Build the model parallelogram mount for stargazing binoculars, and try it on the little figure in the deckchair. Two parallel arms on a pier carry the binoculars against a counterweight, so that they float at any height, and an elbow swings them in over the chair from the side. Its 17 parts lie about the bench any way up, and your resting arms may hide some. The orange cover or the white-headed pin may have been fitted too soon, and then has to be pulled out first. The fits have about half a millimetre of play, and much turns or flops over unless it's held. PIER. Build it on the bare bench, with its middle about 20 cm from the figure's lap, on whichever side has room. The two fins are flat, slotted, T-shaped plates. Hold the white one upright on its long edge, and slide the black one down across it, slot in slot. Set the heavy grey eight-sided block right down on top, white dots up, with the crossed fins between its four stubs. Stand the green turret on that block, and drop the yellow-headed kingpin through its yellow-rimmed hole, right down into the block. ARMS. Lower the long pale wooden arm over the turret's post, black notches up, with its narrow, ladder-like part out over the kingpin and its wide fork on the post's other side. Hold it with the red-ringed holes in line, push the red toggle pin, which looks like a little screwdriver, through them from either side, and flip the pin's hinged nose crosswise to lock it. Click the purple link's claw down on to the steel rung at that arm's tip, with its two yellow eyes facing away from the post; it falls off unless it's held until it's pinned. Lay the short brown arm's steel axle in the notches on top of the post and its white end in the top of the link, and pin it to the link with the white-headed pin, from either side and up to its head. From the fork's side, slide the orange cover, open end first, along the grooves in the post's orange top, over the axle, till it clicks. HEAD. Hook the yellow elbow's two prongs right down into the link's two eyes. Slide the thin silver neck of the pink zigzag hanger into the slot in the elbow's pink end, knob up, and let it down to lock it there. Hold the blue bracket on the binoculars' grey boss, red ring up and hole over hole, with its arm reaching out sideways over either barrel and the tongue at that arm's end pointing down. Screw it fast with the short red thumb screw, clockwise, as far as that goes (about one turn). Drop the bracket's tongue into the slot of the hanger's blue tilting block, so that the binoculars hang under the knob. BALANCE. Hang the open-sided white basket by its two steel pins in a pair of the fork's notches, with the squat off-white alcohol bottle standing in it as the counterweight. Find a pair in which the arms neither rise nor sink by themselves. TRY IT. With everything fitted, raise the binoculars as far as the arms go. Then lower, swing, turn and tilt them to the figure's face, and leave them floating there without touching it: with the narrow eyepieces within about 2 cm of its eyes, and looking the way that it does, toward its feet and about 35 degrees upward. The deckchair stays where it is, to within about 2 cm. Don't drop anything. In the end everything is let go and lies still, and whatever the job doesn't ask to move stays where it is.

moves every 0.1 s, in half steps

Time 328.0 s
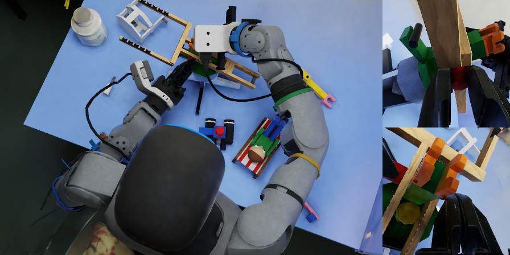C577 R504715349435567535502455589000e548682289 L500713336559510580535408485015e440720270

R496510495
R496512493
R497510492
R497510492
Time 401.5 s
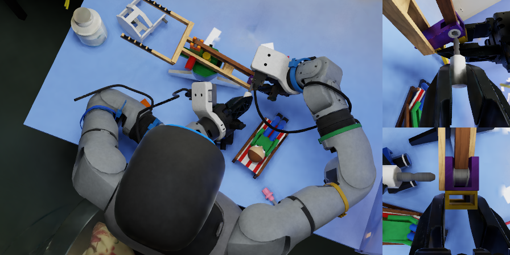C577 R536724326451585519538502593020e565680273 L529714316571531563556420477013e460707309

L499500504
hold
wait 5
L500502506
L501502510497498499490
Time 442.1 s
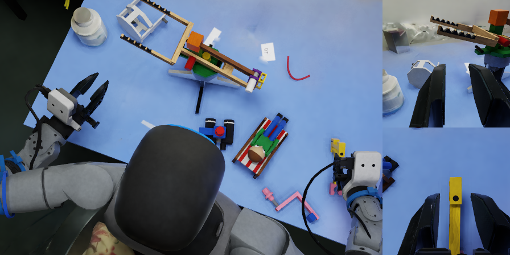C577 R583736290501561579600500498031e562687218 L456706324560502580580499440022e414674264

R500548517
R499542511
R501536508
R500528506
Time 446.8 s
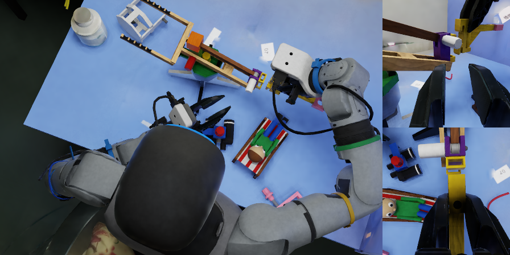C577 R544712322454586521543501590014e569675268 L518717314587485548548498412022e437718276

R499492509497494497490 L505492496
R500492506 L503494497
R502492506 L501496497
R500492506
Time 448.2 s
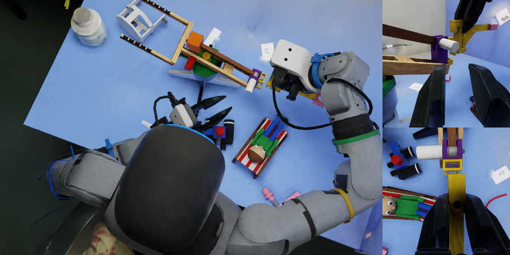C577 R544711323455587519542502591014e568675269 L519716314587484547547499412022e437718276

R491500499
R491500499
R494500500
R496500501
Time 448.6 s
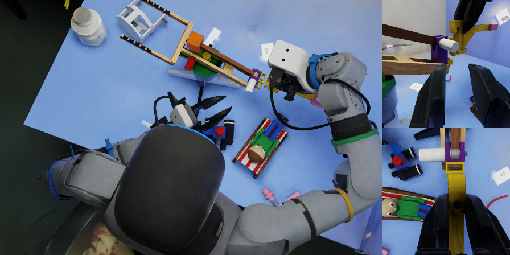C577 R543711322455587519541502591013e568675270 L519716314587484547547499412022e437718276

hold
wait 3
R496500501
R494498502501500502490
R491498503
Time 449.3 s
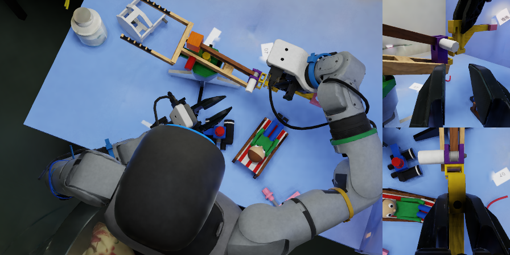C577 R543711323455587519542502591013e568675270 L519716314587484547547499412022e437718276

R491498503
R492500503
R494500502
R492502503e500488500
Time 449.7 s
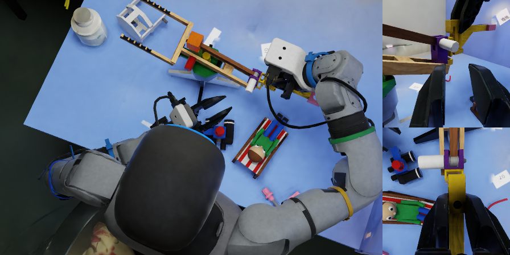C577 R541711324455587520542501591013e567675271 L519716314587484547547499412022e437718276

R492502503e501486502
R494506500
R497508499
R500506500
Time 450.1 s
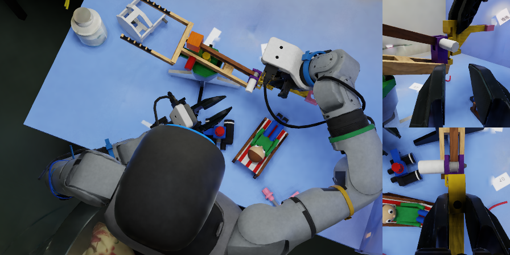C577 R540711324455587520541501591013e567673271 L519716314587484547547499412022e437718276

R499508498
R499510498
R499512498
R499512498
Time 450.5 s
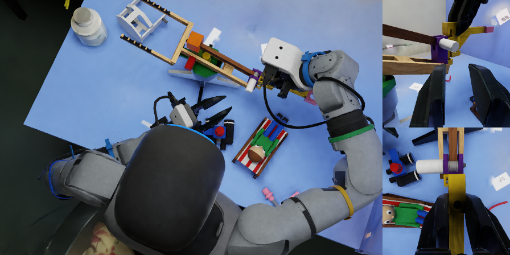C577 R540712324455587520542501591013e567674271 L519716314587484547547499412022e437718276

R499512498
R499512498
R499514498
R499514498
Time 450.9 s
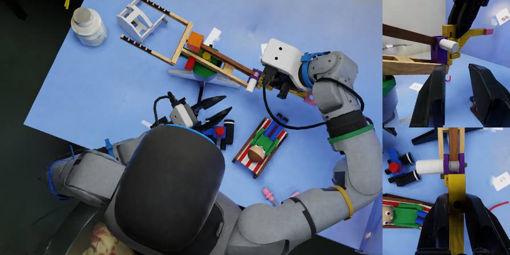C577 R540713324455587520542501591013e567674271 L519716314587484547547499412022e437718276

R499514498
R499514498
R499514498
R499510496
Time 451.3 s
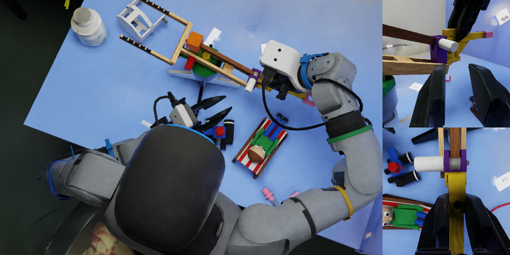C577 R540715324454587520542501591013e567675271 L519716314587484547547499412022e437718276

R499506498
R499506498
R499506498
R499506498
R499504498
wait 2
R499502498499500503514
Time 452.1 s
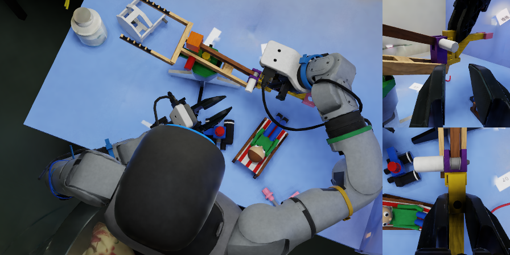C577 R540715324454587520542501591014e567675271 L519716314587484547547499412022e437718276

R499502498501500502512
R500500500501500502510
R503498501
R503496501
R503496501
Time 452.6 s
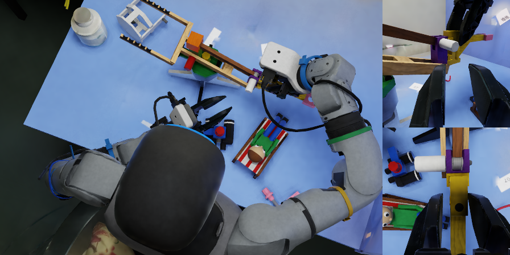C577 R540716324454586519541502591024e567676271 L519716314587484547547499412022e437718276

hold
hold
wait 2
R506490498500500500520
R509482497500500500520
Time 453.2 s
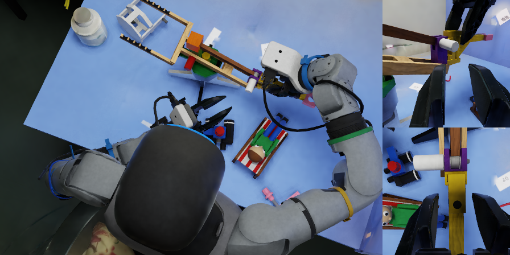C577 R541715324454586520542501591038e567675270 L519716314587484547547499412022e437718276

R513474495500500500511
R513470494
R518464485499498498500
R523458480501494496500
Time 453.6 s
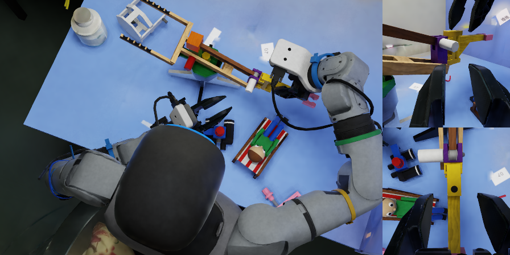C577 R544709322455587520542501591044e568672268 L519716314587484547547499412022e437718276

R526462459502480487500
R527468442503468478500
R529488418504456469500e514458436
R527506406504450463500e511458422
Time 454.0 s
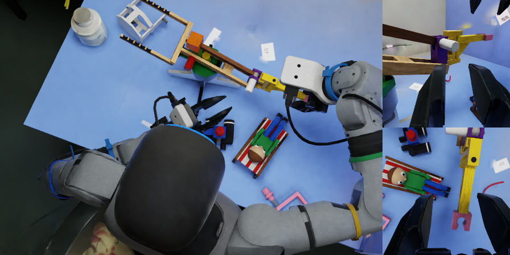C577 R551704312465592516525493597044e571666259 L519716314587484547547499412022e437718276

R522534391500442462500
R512552386497438461500
R512566388497438459500
R509572391497438459500
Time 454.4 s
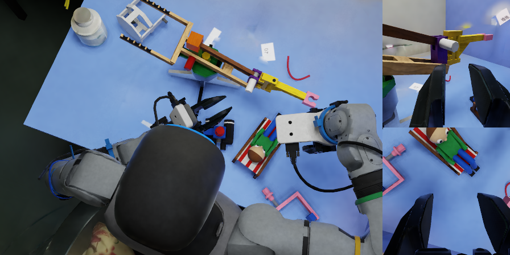C577 R555711292484598506490492599044e571661245 L519716314587484547547499412022e437718276

R505584397493438462500
R506590399492438465500
R502592413490444470500
R501590422491452474500
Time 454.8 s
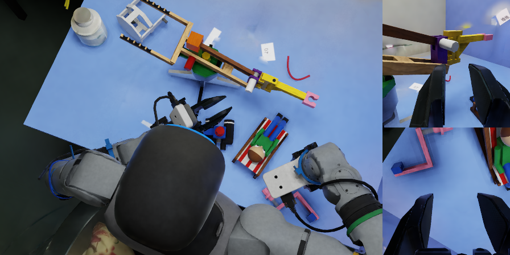C577 R556726276503600500457501590044e569659237 L519716314587484547547499412022e437718276

R499578441493462479500
R502568451494470483500
R501548466494478487500
R500536470495486491500
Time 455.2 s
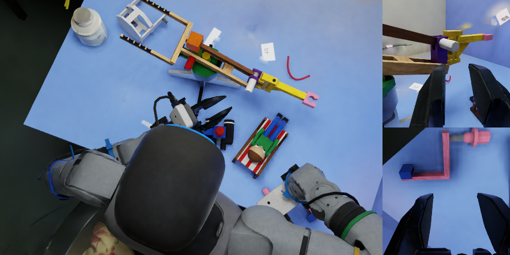C577 R556736270513599500442508581044e570663238 L519716314587484547547499412022e437718276

R497520480496494495500
R496512482
R495508485
R494508483494500502500
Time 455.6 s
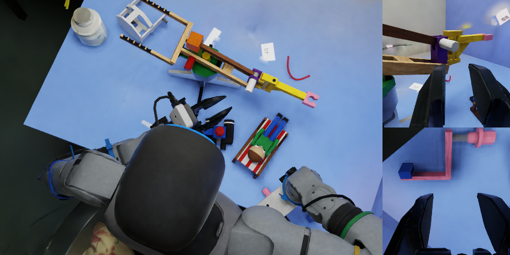C577 R556737269515599501441508580044e571664238 L519716314587484547547499412022e437718276

R494508483494500502500
R495508485494500502500
R496506489
R497504492
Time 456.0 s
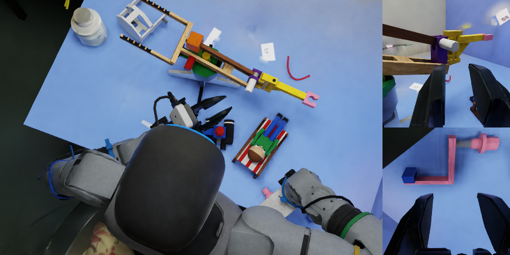C577 R556737268514599499441510580044e571664238 L519716314587484547547499412022e437718276

R499502496
hold
hold
hold
R500510500500500500480
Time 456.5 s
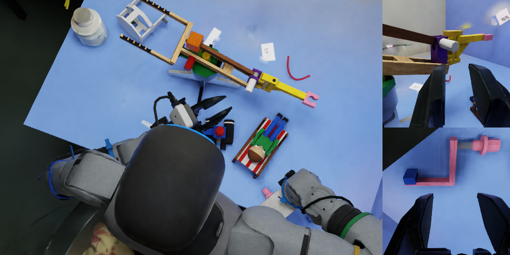C577 R555738267514599498440510580040e571664238 L519716314587484547547499412022e437718276

R502520499500500500480
R506536498502500499489
R512544498
R513546500
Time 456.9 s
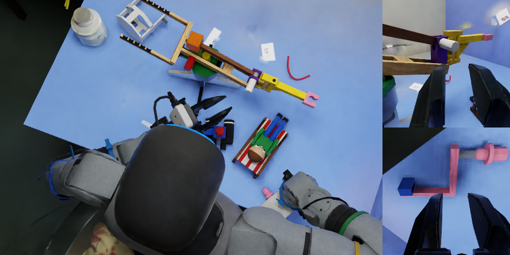C577 R555744266513599498440509579025e572669240 L519716314587484547547499412022e437718276

R513542502
R511536502
R509532501
R509522501
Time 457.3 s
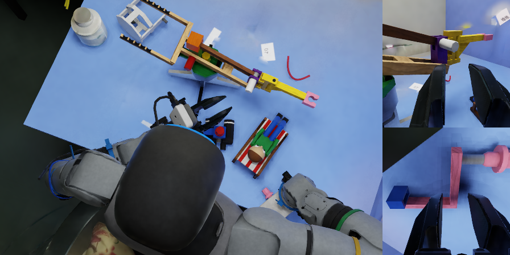C577 R556750267513599498440509579025e572673241 L519716314587484547547499412022e437718276

R506516500
R506508500
R503504501
hold
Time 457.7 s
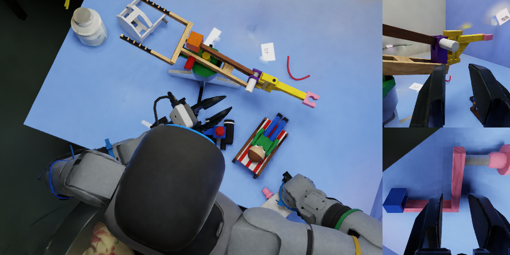C577 R557752267514599498440510580025e572675242 L519716314587484547547499412022e437718276

hold
hold
R500500500502502499474
R500500500502502499474
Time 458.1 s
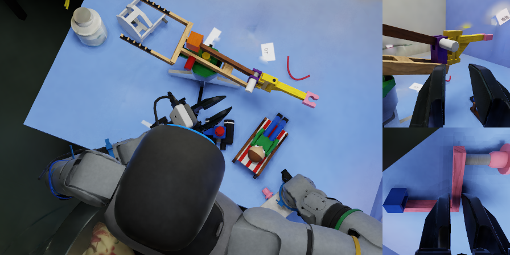C577 R557752267514599499441510580009e572675242 L519716314587484547547499412022e437718276

R500500500502500499488
R500500500500500500493
R500500500500500500493
R500500500500500500493
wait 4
L511498494502504499500
L521496488502510499500
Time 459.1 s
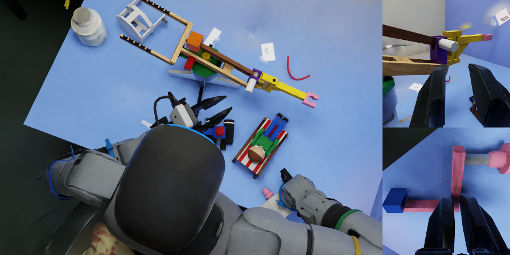C577 R557752267514599499441509580007e572675242 L519715313587483546546499411022e438718277

L542490475502520499500
L555490464503528501500
L559488461500530500500
L555490462498528501500
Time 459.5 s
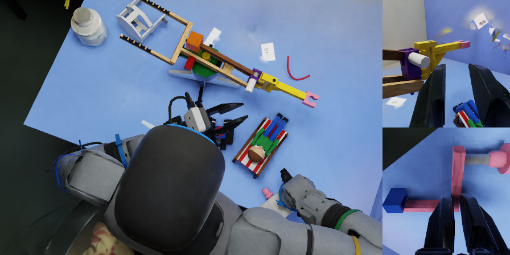C577 R557752267514599499441509580007e572675242 L528713308593482532532501405022e442720280

L539494472496522501500
L528496478496516501500
L515500488498508501500
L509498495
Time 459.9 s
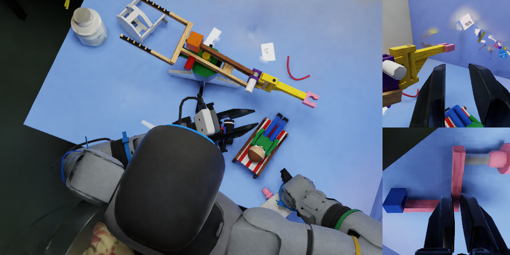C577 R557752267514599499441509580007e572675242 L532712305596483524524500403022e445720282

L504500499
L504498499
L504498499
hold
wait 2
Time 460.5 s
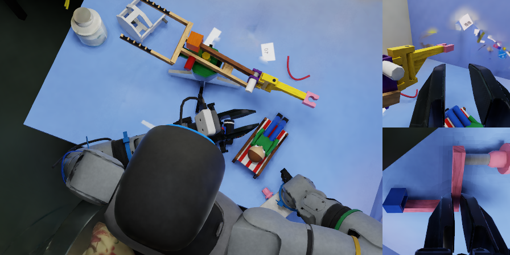C577 R557752267514599499441509580007e572674242 L532712305596483524524500403022e445721283

hold
R500492500
R500484500
R498476501
R498472501
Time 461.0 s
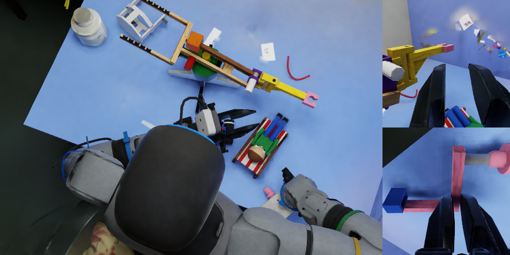C577 R558749267515599500441509580007e572672241 L532712305596483524524500403022e445721283

R497470499
R497468499
R496472499
R496478501
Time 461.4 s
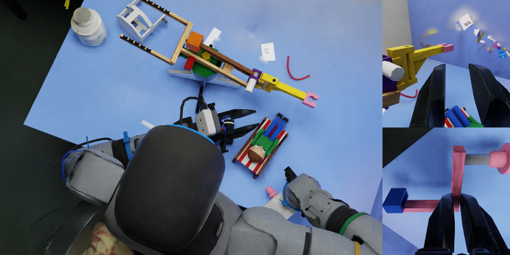C577 R558744267515599500441509580007e572668239 L532712305596483524524500403022e445721283

R496488501
R498494501
hold
hold
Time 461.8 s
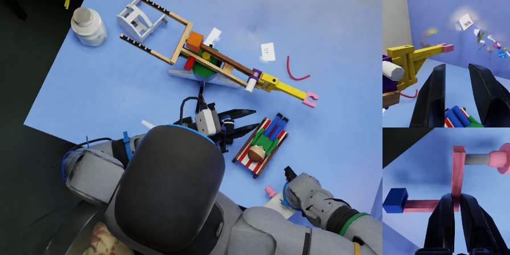C577 R557743267515599500441509580007e571667239 L532712305596483524524500403022e445721283

hold
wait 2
R501500502e500500500
R501502508505504502493e499498498
R503502516511510507493e499496496
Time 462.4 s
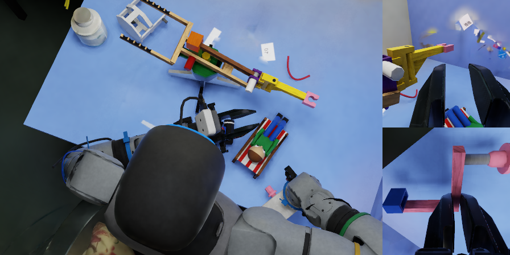C577 R557743268514599501441507581007e571667239 L532712305596483524524500403022e445721283

R508504525518514509493e498494494
R515504533522520509493e497494492
R521502543529522511493e497494492
R533496552537526510493e497492491
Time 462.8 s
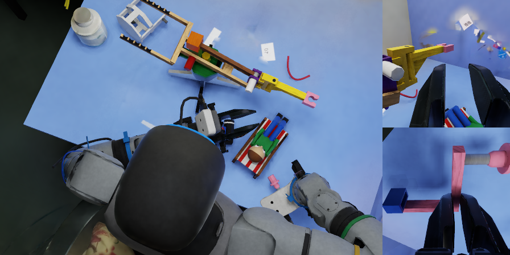C577 R559744273508599513451492587007e571666238 L532712305596483524524500403022e445721283

R543490559542528507493e495488491
R552482565546528505493e495490491
R563472565551528501493e495488491
R573462564554528498493e494486489
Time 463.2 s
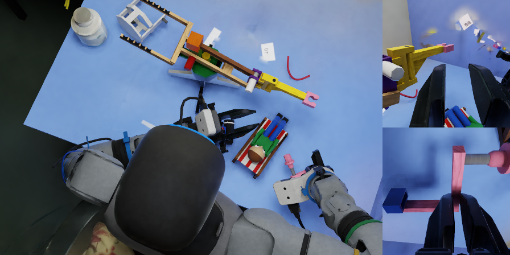C577 R568741283508592538466467588007e570664236 L532712305596483524524500403022e445721283

R581450565557528493493e495486491
R587440561556526491493e496488493
R590432554556522485493e494488494
R590424545553520482493e494488494
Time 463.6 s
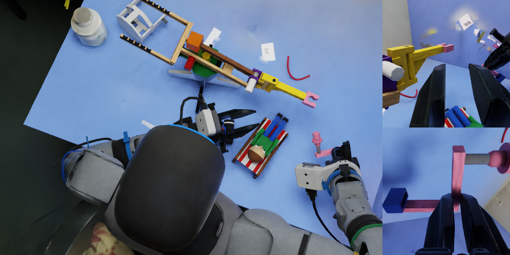C577 R581732292519575563476441577007e569662235 L532712305596483524524500403022e445721283

R585422539550516481493e494488496
R581420532546514480493e494488496
R569426523542512479493e497492497
R558434516534510482493e497492497
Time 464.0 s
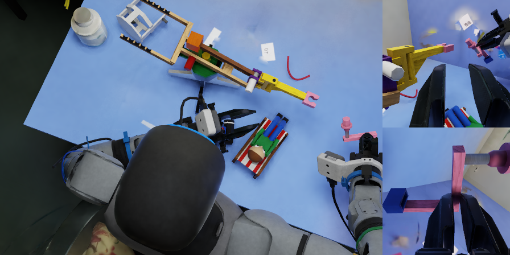C577 R592720297531555578475426562007e568660234 L532712305596483524524500403022e445721283

R546446510526506485493e497494499
R534462505517504488493e497496499
R520478502510502492493e499498498
R513488502504502494493
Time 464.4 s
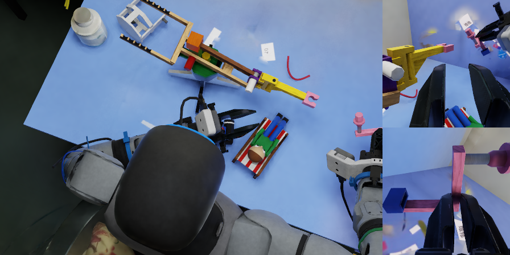C577 R596716298534546582473421556007e568659234 L532712305596483524524500403022e445721283

R513490500502502495493
R511490501
R511492501
R511492501
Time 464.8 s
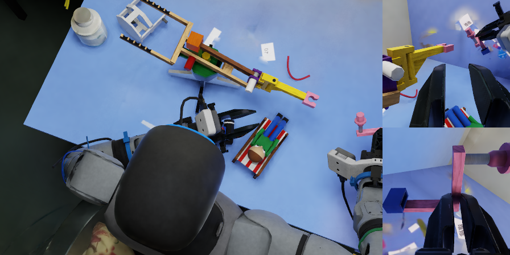C577 R596715298535546582473421556007e568659234 L532712305596483524524500403022e445721283

R509494501
R504496501
hold
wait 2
R496502506503498503493e503504501
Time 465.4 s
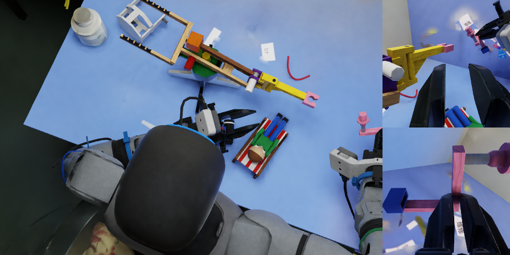C577 R597714298536545582472421555007e568660234 L532712305596483524524500403022e445721283

R487510517512490511493e508518506
R469520534526482521493e515538512
R453528548536472532493e520556523
R438526555545466539493e522564533
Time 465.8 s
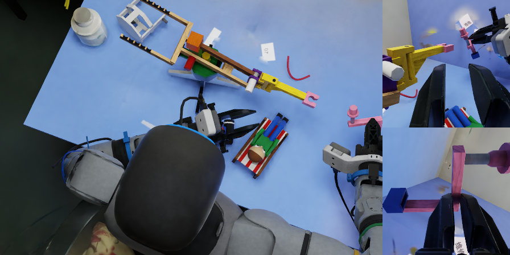C577 R591717305520533592477410537007e571666237 L532712305596483524524500403022e445721283

R431522553547464543493e517566543
R426516544545464544493e512564547
R434506535541468539493e505556547
R444498528533474533493e502544542
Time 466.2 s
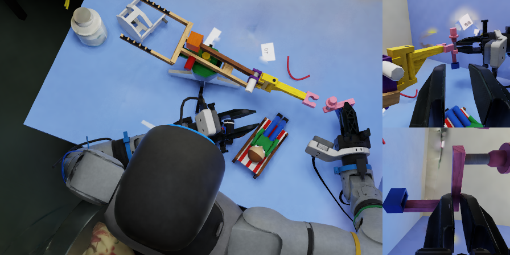C577 R579719314495508600495400508007e573677244 L532712305596483524524500403022e445721283

R463496517520482523493e500528530
R483498506511492513493e499512515
R494500502504498505493
R494500502
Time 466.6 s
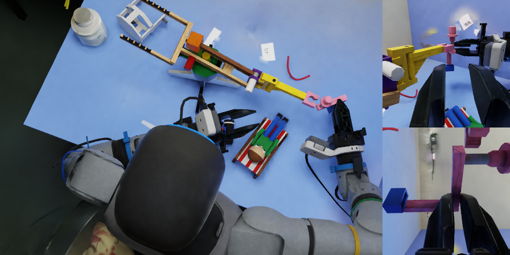C577 R576718315490501599501400501007e572680247 L532712305596483524524500403022e445721283

R495500504
R495498504
R497498503
R496500501
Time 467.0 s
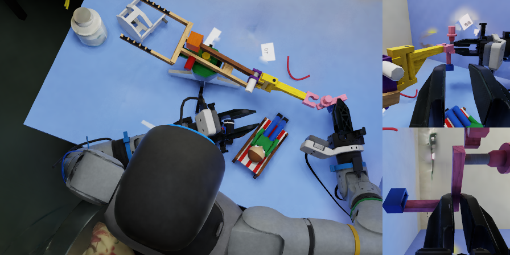C577 R576718315490501599502400501007e572680247 L532712305596483524524500403022e445721283

hold
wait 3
R496500501501498502493
R492502503503498503493
R494502502
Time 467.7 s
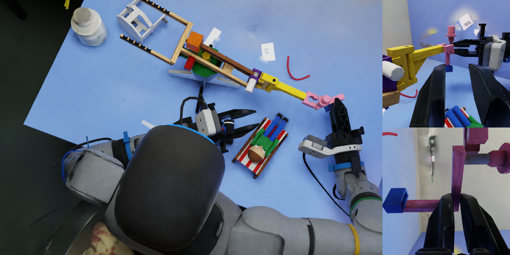C577 R575718316489499599504400500007e572680248 L532712305596483524524500403022e445721283

hold
hold
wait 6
R496500501
R494500502
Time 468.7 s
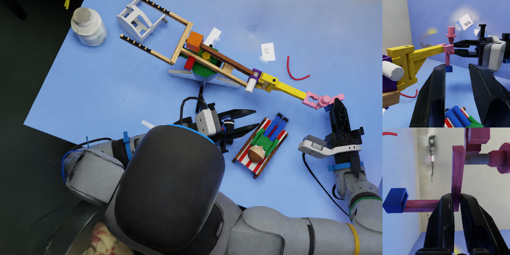C577 R575719316489499599504400500007e572680248 L532712305596483524524500403022e445721283

R492500503
R491500503
R493500504
R493500504
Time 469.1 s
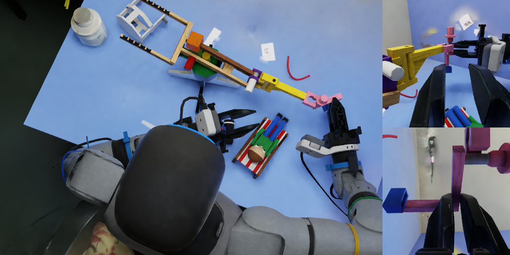C577 R574719316489499599503400499007e572680248 L532712305596483524524500403022e445721283

R493498504
R491498505
R491498505
R493496504
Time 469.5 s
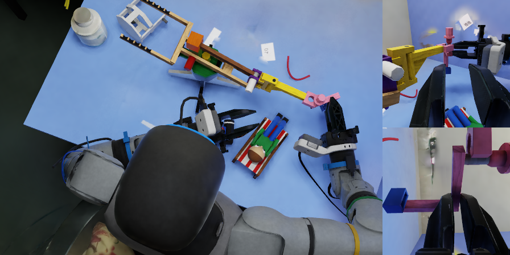C577 R573719316489499599503400500007e572680248 L532712305596483524524500403022e445721283

R492496507
R492496507
R494496506
R493496504
